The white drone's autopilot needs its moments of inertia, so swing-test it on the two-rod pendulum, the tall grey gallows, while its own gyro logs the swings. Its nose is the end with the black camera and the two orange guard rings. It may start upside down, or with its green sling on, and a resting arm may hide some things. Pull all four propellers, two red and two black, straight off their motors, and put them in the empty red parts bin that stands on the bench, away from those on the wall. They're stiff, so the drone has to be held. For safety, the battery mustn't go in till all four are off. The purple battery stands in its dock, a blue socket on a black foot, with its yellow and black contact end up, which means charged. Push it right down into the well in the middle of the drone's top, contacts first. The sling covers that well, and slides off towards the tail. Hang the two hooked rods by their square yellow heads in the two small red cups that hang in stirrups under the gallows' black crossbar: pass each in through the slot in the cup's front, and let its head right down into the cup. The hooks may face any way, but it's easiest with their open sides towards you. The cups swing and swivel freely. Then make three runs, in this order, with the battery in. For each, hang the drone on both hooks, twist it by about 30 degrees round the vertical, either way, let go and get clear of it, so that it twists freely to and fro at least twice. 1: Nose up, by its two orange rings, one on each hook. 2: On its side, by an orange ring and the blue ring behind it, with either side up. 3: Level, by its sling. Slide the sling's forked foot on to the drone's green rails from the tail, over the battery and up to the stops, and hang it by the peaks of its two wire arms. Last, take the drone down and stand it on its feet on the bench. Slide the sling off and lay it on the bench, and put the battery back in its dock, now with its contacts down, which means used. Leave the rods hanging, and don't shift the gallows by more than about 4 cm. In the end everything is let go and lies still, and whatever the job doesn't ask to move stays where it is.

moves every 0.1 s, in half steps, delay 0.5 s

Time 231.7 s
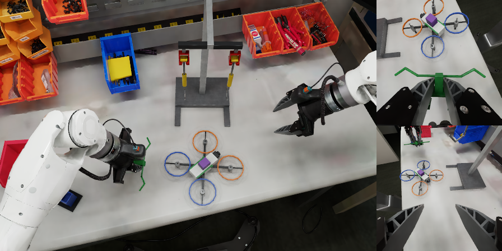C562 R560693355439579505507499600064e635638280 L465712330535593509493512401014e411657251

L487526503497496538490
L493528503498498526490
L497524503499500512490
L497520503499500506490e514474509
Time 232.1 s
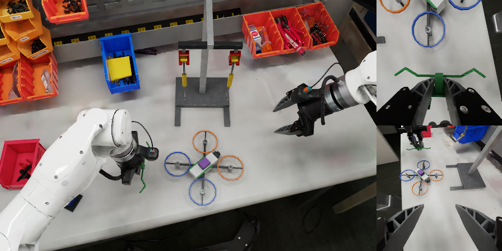C562 R560693355439579505507499600064e635638280 L461719330506600506495506400014e415650259

L498518501e515468508
L491510502501500506490
L493510503
L498512501501500504490
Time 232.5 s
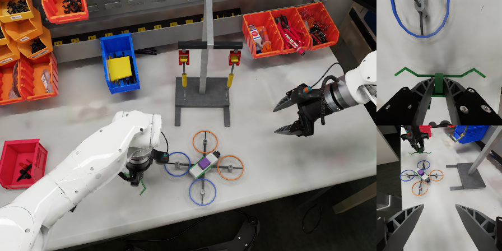C562 R560693355439579505507499600064e635638280 L459725330484599503496503400014e421644267

L500514502e516476510
L500510500499500504490e517468508
L493498503501500504521
L497496505502500500521
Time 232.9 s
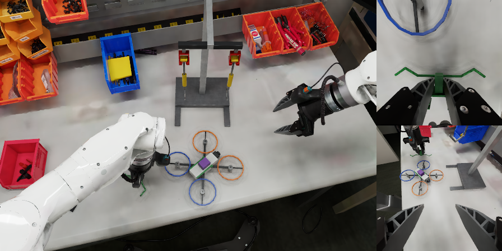C562 R560693355439579505507499600064e635638280 L459729330481598502496502400014e424640269

L500498502502498500516
hold
hold
hold
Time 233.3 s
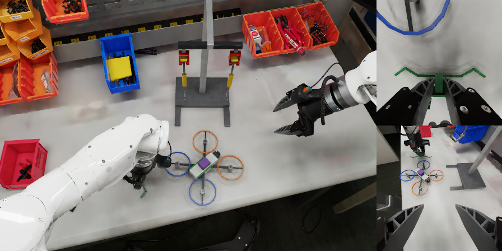C562 R560693355439579505507499600064e635638280 L459731330479598502496501400015e425638270

hold
hold
hold
hold
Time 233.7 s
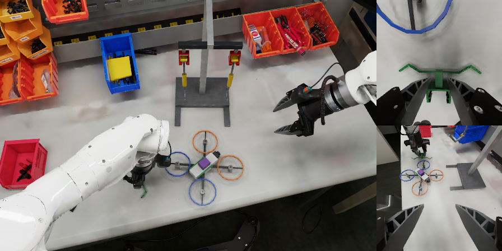C562 R560693355439579505507499600064e635638280 L459731330479598503497502400033e426637270

hold
L508454500
L515408499500502500500
L539412507502514500516
L557438509501524502516e541438508
L570468506500532502509e550442514
L566476509503534505500
L549488503501524504500
L555490503501524502500
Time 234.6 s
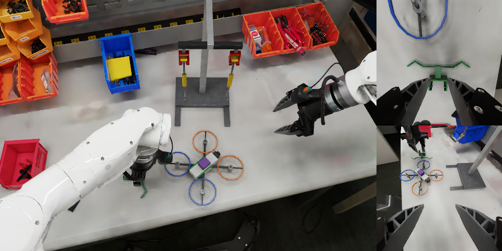C562 R560693355439579505507499600064e635638280 L461721330479598502495501400037e427632269

L565490505500530502500e549464511
L554490505500526502500e548460507
L548486507501524504500
L562488506501530502500
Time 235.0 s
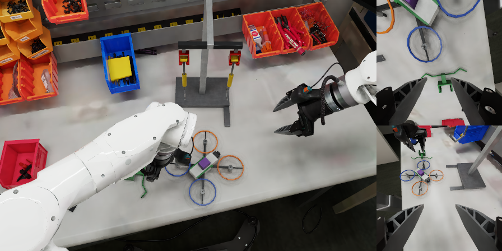C562 R560693355439579505507499600064e635638280 L474714331478597507475501403049e436623272

L554490505501524502500
L552490506501524502500e546474505
L556490507500526502500e551472504
L550488506501524504500
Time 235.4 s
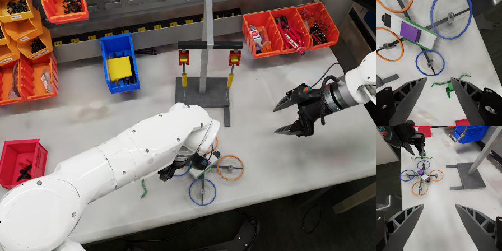C562 R560693355439579505507499600064e635638280 L485713331479597510459501409049e443618274

L528492504501512502500
L526494504502510500500
L527494506500512500500
L528494504500514500500e530482497
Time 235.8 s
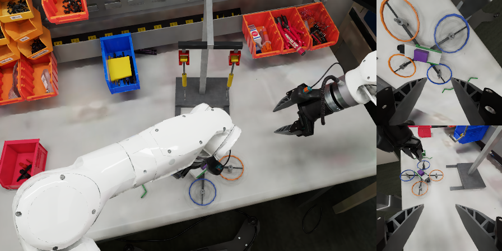C562 R560693355439579505507499600064e635638280 L498711332480597514441500419049e451615276

L522496503500510500500e529480492
L514494503501506502500
L514494503501506502500
L514496503500508500500
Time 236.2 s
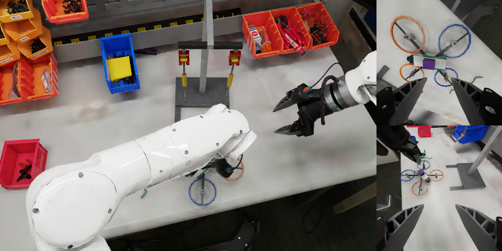C562 R560693355439579505507499600064e635638280 L504710333480597517433499426049e457612277

L516496504500508500500
L516496504e517490496
L510498500e515490495
L500496502
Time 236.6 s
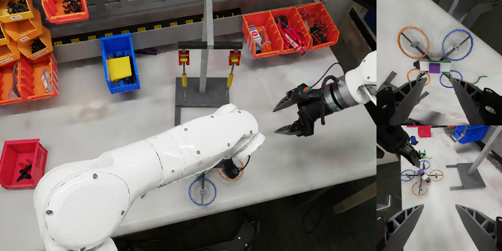C562 R560693355439579505507499600064e635638280 L508709333481597518428499431049e461610277

L500498502
hold
hold
L497518503
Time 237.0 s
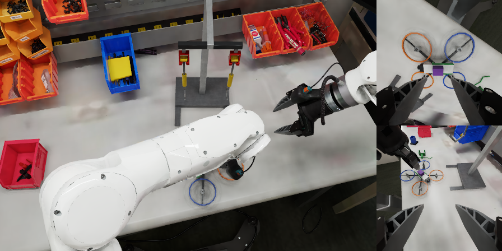C562 R560693355439579505507499600064e635638280 L512709333482597518425499434049e463609277

L497532505
L495536505
L496522501
L496518501
L497518503
L497520503
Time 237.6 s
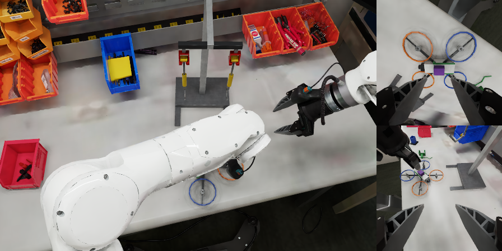C562 R560693355439579505507499600064e635638280 L511710334482597519425499434049e464609277

L498518501500502502500
L498516501
L499516504
L499516504
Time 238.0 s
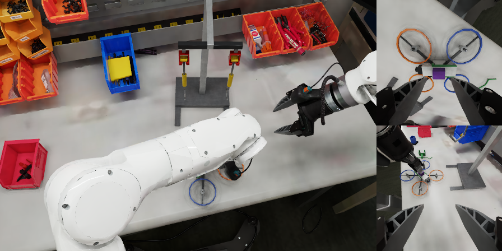C562 R560693355439579505507499600064e635638280 L511714334482597519425499434049e464611279

L498508501500500500460
L498502501500500500460
L500500502502500500465
L500502502502500500471
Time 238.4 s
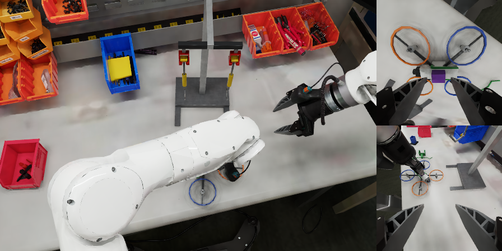C562 R560693355439579505507499600064e635638280 L510718335481596519425498434049e465612280

L500500500500500500471
L500500500500500500471
hold
hold
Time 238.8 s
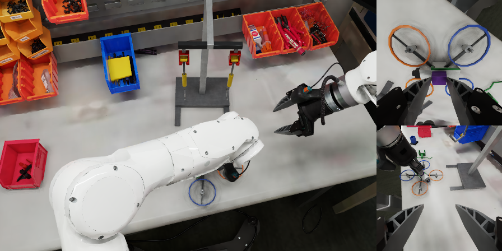C562 R560693355439579505507499600064e635638280 L510719335482596519425498434029e465613280

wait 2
L500488500
L500476500
L501454502
L501438502
L495430503502502499490
L489430502502504499490
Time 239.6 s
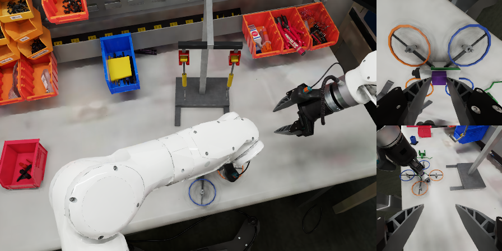C562 R560693355439579505507499600064e635638280 L510719335481596519425498434029e465613280

L466444494500512500490
L447458490500518500490e452470452
L433466486500520500490e443474446
L457476492502512500490
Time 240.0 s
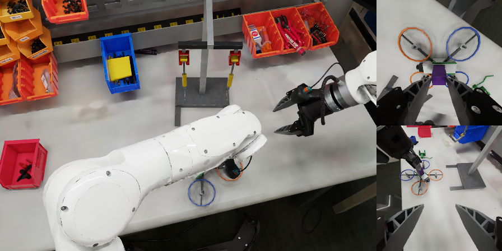C562 R560693355439579505507499600064e635638280 L510712335481596518424498434029e464610278

L455486491502512499490
L442490486500520500490
L426490483500520500490
L457492490500512498490
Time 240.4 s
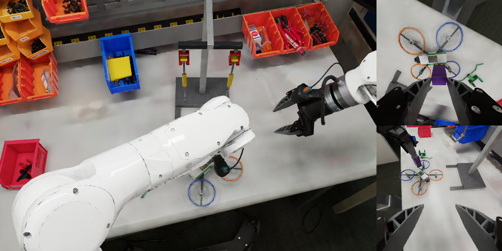C562 R560693355439579505507499600064e635638280 L504701334483597520419498442029e457605271

L455498490500510498490
L442504486500518500490e450508458
L428506483500520500490e440516449
L454502487500512500490
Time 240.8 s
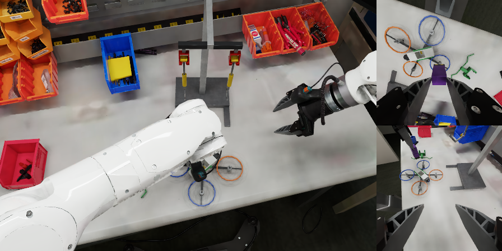C562 R560693355439579505507499600064e635638280 L491698331486596523411498454029e446604262

L454502487500512498490
L442504486500518498490
L430506484499518498490
L456504488500512498490
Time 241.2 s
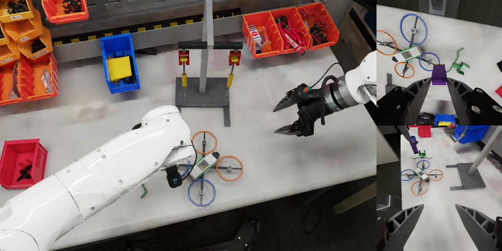C562 R560693355439579505507499600064e635638280 L480698329489596524406498465029e435606255

L455504490500512498490
L442504484500520500490
L430506484500520500490
L458504488500510498490
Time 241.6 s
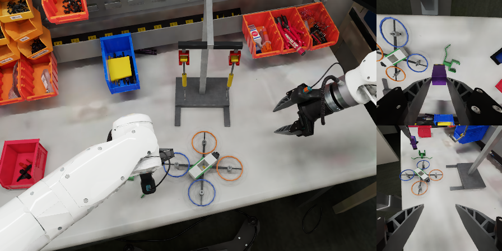C562 R560693355439579505507499600064e635638280 L469699326492596525403498477029e426611247

L457504490501510496490
L442504486500520498490
L429504486500520498490
L457504490500510498490
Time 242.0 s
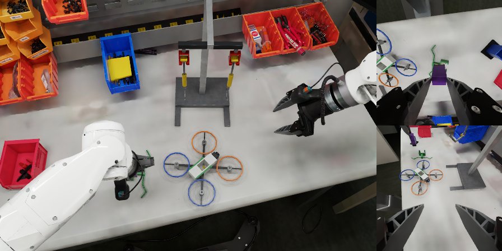C562 R560693355439579505507499600064e635638280 L457701323495597526401497490029e417619238

L436498483499512504490e553406459
L424496484500516502490e558412462
L408498479500520502490e541442466
L426498481500514502490e526464475
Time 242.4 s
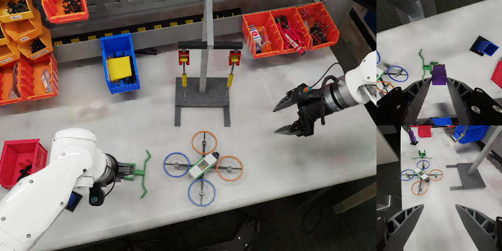C562 R560693355439579505507499600064e635638280 L447702321500597526400499502029e413625230

L429500477498514501490
L426502481500518502490
L433504488502516499490e495508486
L454502493500510498490e516478500
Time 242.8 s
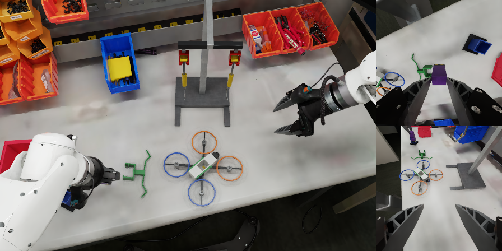C562 R560693355439579505507499600064e635638280 L438703319503596526401500514029e418614224

L455500490500508502490
L459502490500510500490
L463502491500508500490e523470514
L468500495500506500490e526466519
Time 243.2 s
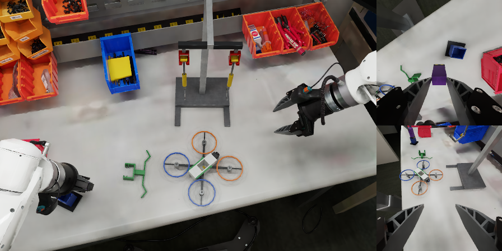C562 R560693355439579505507499600064e635638280 L425704315505597525403498526029e418614220

L470502489498504501490
L477502495
L482500498500504500490
L484500496
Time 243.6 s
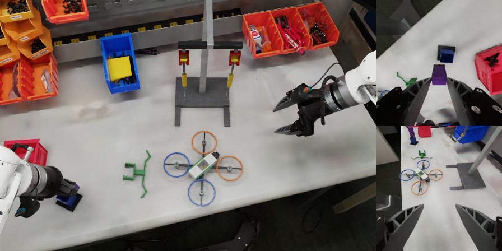C562 R560693355439579505507499600064e635638280 L416705314509596525406499535029e421611220

L482500496500502500490e506492508
L484500496500504500490e506492508
L488500497
L494500501
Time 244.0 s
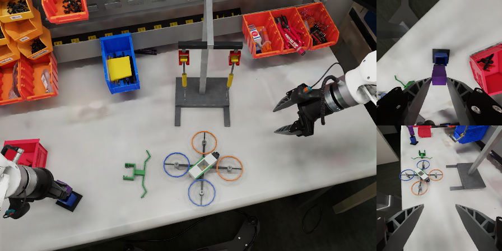C562 R560693355439579505507499600064e635638280 L412705312509597524408499539029e423608222

hold
hold
hold
hold
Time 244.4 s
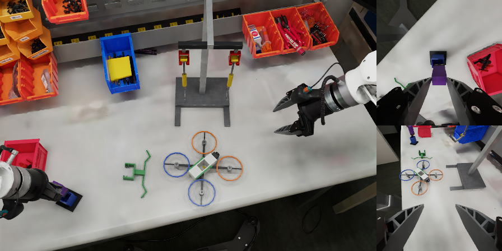C562 R560693355439579505507499600064e635638280 L409706312510597524409499542029e424607223

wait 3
L506504493
L509508488501500502490
L511510486
L508508492
L503508497
L500512500
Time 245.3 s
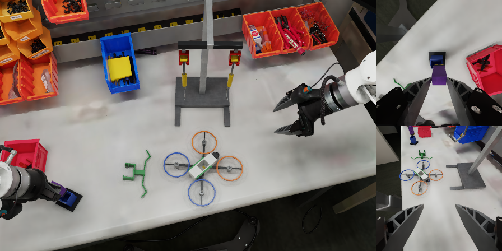C562 R560693355439579505507499600064e635638280 L408706312510597524409499542029e424607223

L502514499
L502516499
L502514499
L502510499
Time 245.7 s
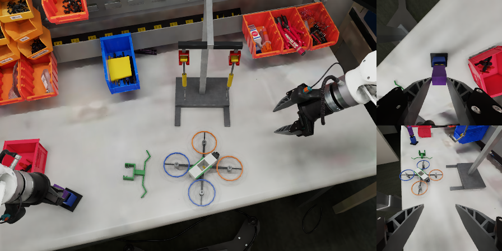C562 R560693355439579505507499600064e635638280 L410707310509597524409498542029e424607221

L502506499
L502504499
hold
hold
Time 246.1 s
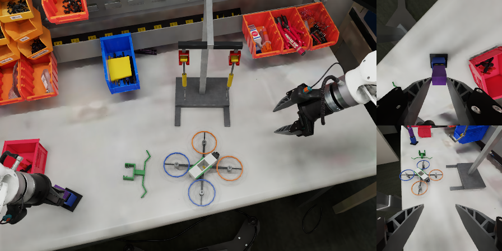C562 R560693355439579505507499600064e635638280 L409709310509597525409498542029e423608221

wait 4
L500514500
L500524500
L502526499
L500514500
L500510500
L500512500
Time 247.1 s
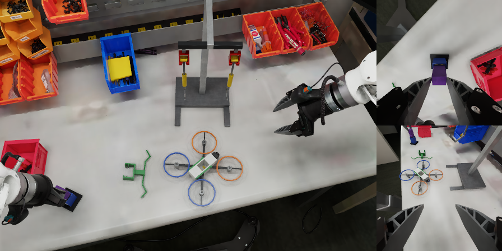C562 R560693355439579505507499600064e635638280 L410711310509597524409498542029e423609221

L500514500
L502516500
L500516502
L502510500
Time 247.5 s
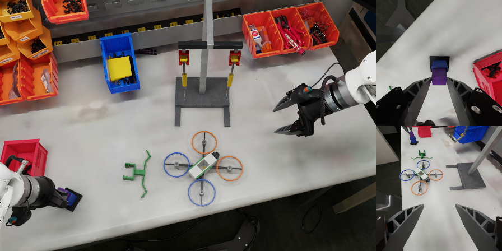C562 R560693355439579505507499600064e635638280 L410714310509597524409498542029e421610222

hold
hold
hold
hold
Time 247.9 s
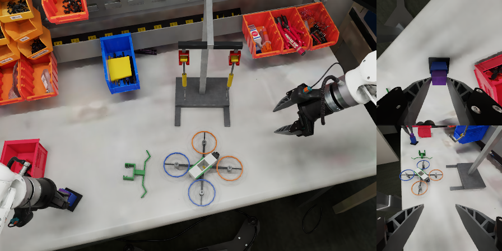C562 R560693355439579505507499600064e635638280 L410718310509597524409498541029e421611222

L500498502500500500520
L500498502500500500520
L500500502500500500516
hold
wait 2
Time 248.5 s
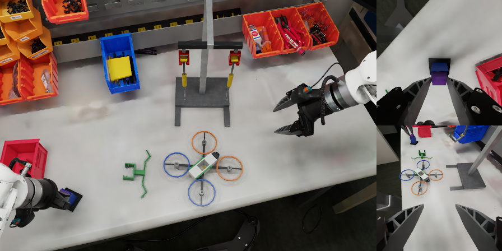C562 R560693355439579505507499600064e635638280 L410718310509597524409498542030e420612223

hold
L497470493
L493442484
L485424486
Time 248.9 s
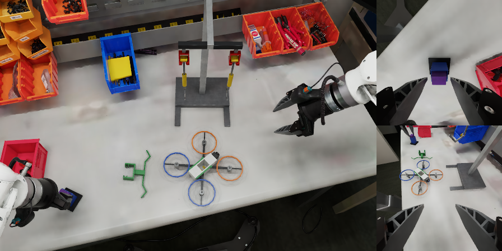C562 R560693355439579505507499600064e635638280 L410718310509597524409498542048e421611222

L485424486
L490454491e525474491
L492484498e515484499
L497500497
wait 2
